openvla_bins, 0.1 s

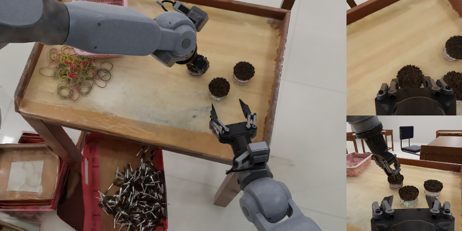R 136 -30 1029, -17 -71 68, 98 -17 7, 71. L 64 -140 1118, 23 9 97, 78 57 -24, 48. Camera 1193, 0 -39 -92

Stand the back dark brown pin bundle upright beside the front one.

128 128 128 128 128 128 205 128 128 128 128 128 128 118
